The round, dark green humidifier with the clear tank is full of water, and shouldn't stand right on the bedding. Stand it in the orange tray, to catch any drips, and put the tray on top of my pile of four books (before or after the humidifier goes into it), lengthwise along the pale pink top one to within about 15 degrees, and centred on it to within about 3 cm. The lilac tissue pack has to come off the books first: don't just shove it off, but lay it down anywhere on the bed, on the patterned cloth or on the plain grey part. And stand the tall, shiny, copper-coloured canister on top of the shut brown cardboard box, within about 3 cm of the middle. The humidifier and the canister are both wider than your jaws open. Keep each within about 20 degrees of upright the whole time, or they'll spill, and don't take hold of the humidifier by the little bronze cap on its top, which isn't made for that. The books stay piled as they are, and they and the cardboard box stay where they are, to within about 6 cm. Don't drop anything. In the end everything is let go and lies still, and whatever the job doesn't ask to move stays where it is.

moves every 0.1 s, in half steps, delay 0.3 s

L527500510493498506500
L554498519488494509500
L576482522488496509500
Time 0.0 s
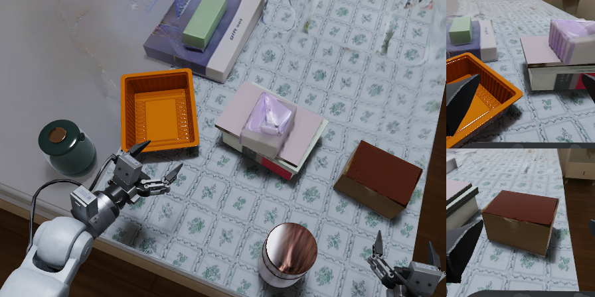C563 R594700306523526594597500476099e554678148 L469701355559524577579500439099e398674212

L576484522486496512500
L574482524488496511500
L549484514495498505500
L547486515493498506500e504516563
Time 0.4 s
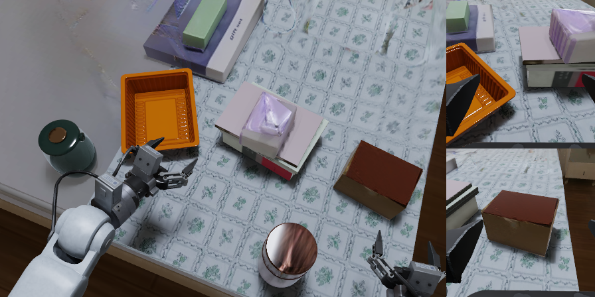C563 R594700306523526594597500476099e554678148 L478702359553537576582500443099e399679220

L559498520486494510500e497514602
L574484524488496509500
L547490513493500506500
L539496515492500510500e466454624
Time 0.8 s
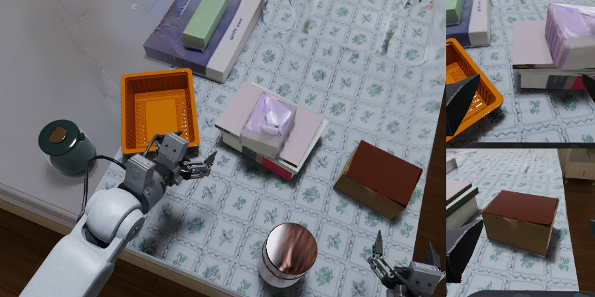C563 R594700306523526594597500476099e554678148 L489701363547547575584500446099e402685235

L556504519484494510500e484446663
L564488531489496513500
L542496518494498508500
L538496521492496508500e531474587
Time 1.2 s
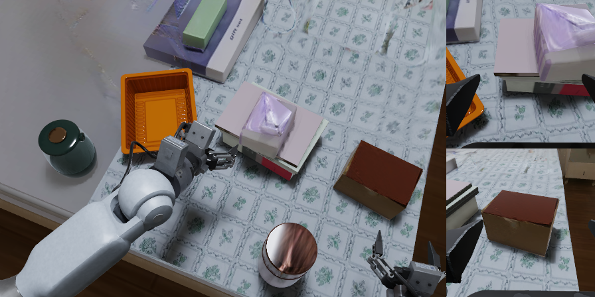C563 R594700306523526594597500476099e554678148 L501700366543556571586499449099e397680262

L556504519484494508500e552464615
L564486533488494509500
L540496521493498506500
L537508524491498506500e544476557
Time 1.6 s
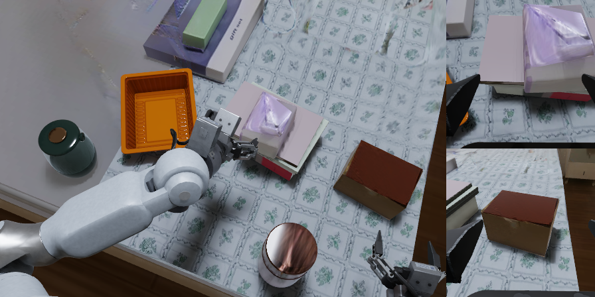C563 R594700306523526594597500476099e554678148 L511700369537565567587500452099e402673286

L540524527486496510500e554470567
L542514535489496507500
L530518527489496507500
L517512516493496506500e524472535
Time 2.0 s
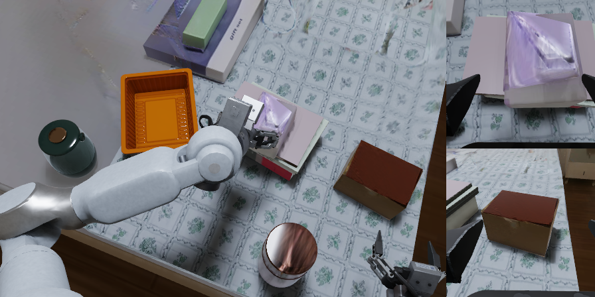C563 R594700306523526594597500476099e554678148 L521701373532572561588501453099e413669302

L508512515e507466529
L504518515497500503500
L502520514
L505514511497500503500e504470522
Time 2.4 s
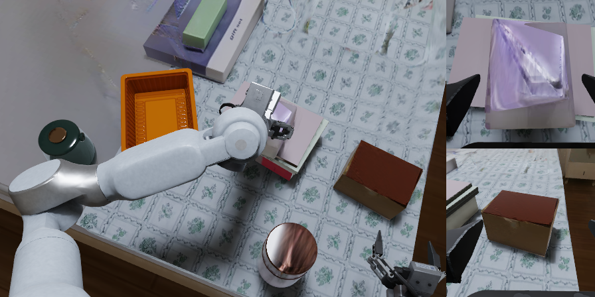C563 R594700306523526594597500476099e554678148 L528703378528577558589501455099e422665311

L506514507e503462526
L502508514499498502500
L501514510
L506512507e503470518
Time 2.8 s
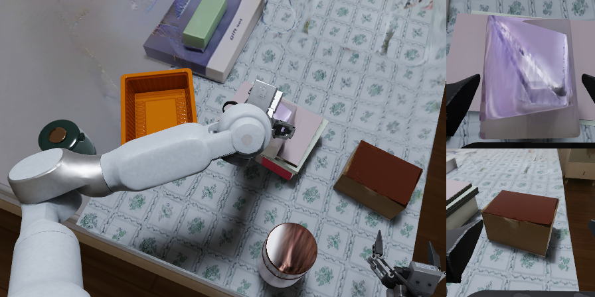C563 R594700306523526594597500476099e554678148 L529707379527579555589501455099e423660314

L503508503e498468517
L496498507
hold
hold
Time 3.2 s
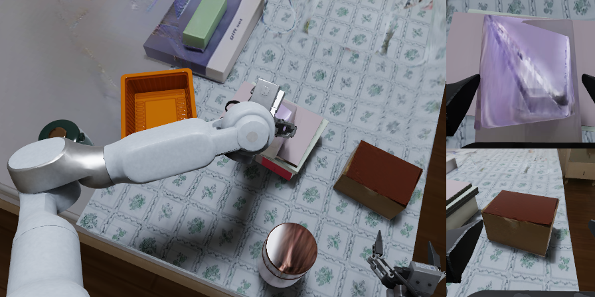C563 R594700306523526594597500476099e554678148 L530709381526580555590501455099e423656317

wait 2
L498510500
L496520499498498500500
L494530500e496482507
L496530501e497476511
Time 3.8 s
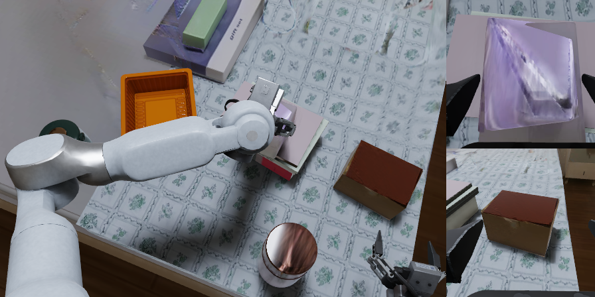C563 R594700306523526594597500476099e554678148 L529709381526579555590502456099e423654318

L495522503
L494524501
L496524499
L500522498e500482508
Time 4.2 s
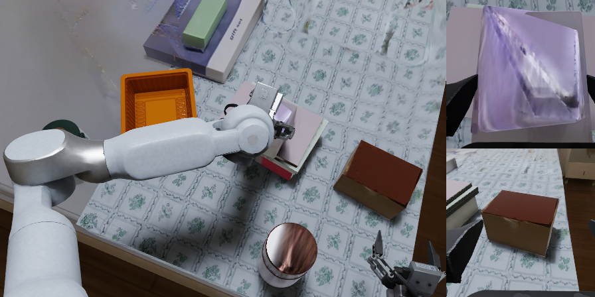C563 R594700306523526594597500476099e554678148 L529713381526580555590501456099e423652319

L502516500e501476512
L498512500
L496512501
L498506500
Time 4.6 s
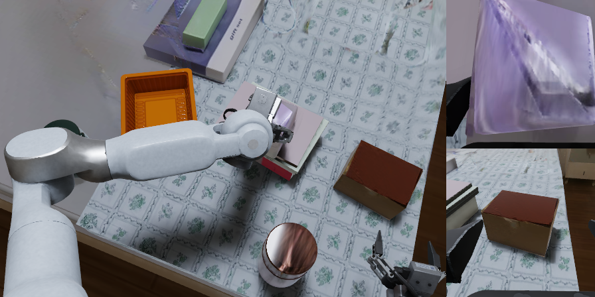C563 R594700306523526594597500476099e554678148 L529718381525580554590501456099e423651319

L498504500
hold
hold
L498502500500500500479
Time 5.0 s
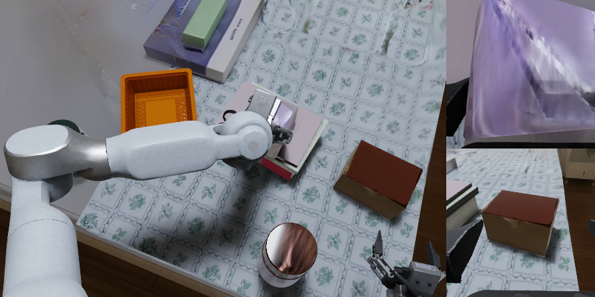C563 R594700306523526594597500476099e554678148 L529719381525580554590501456099e423650320

L500504500500500500479
L498506500500500500484
L498506499500500500487
L498496499500500500488e500478508
L498486499500500500489e499472511
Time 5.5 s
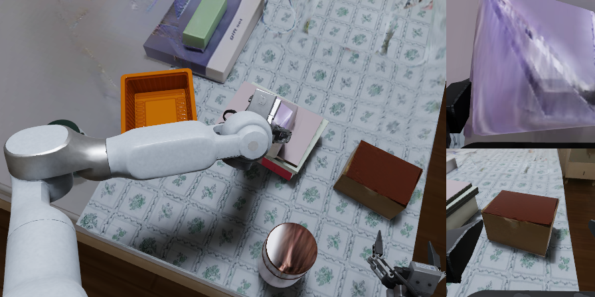C563 R594700306523526594597500476099e554678148 L529719382525580555590501456091e423649320

L498466499500500502489
L502448500
L506460500
L502482501
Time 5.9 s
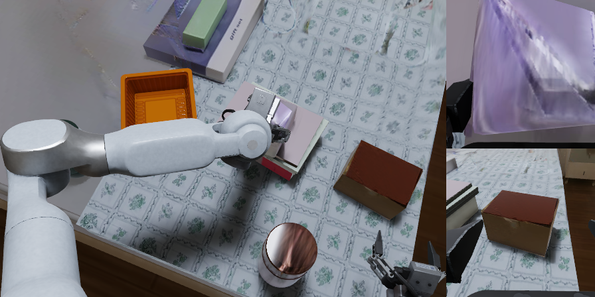C563 R594700306523526594597500476099e554678148 L528718381525580554590502457090e423646321

hold
hold
hold
hold
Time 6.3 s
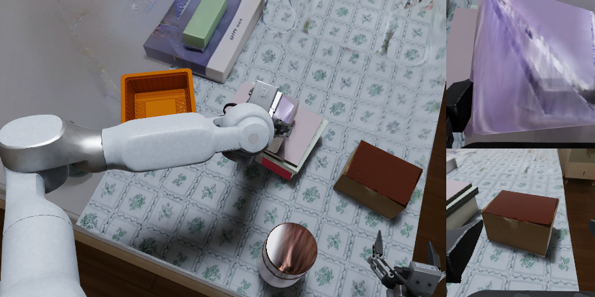C563 R594700306523526594597500476099e554678148 L529712382525580555590502457090e422644322

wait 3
L488498476500502500490
L475498453500504500490
L473500435498506499490
L473500428500508498490
L472500431500508500490
L472500431500508500490
L474498432500508500490
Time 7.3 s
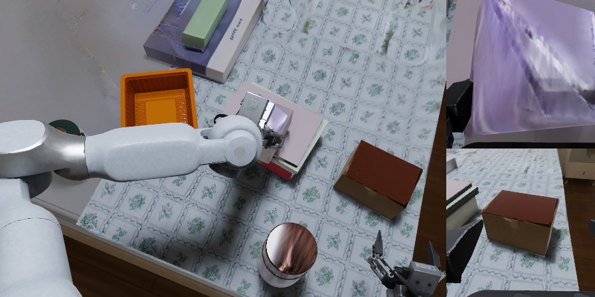C563 R594700306523526594597500476099e554678148 L523711373526580554589502454090e415644319

L472500431500508500490
L475514434500506498490
L473530437498506500490
L476534440498506500490
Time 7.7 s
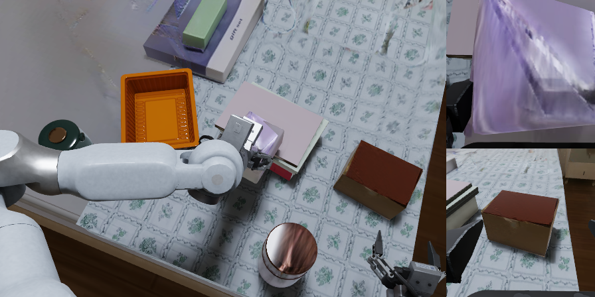C563 R594700306523526594597500476099e554678148 L516711360529580553587502450090e406642314

L488548462
L497566480
L497574488
L497574497
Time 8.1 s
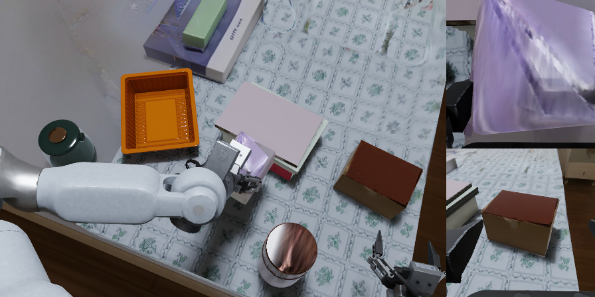C563 R594700306523526594597500476099e554678148 L511716349530580552585502447090e400643309

L500568498
L498558500e505530488
L500546500e503526489
L500530500
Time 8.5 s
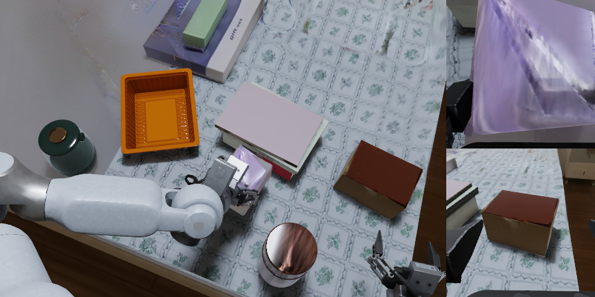C563 R594700306523526594597500476099e554678148 L511730347531580552585502447090e400647308

L502524501
L502524500
L501526498
L502520500
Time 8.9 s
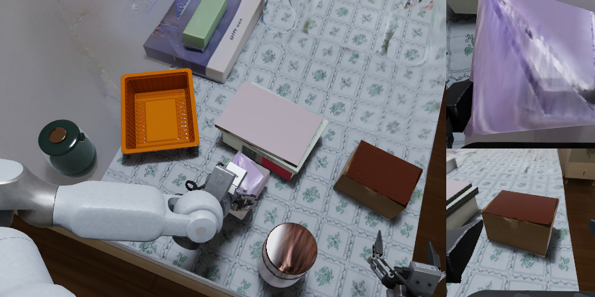C563 R594700306523526594597500476099e554678148 L510737347530580552585502447090e401651306

L502518500
L501518498
L503520497
L503516497
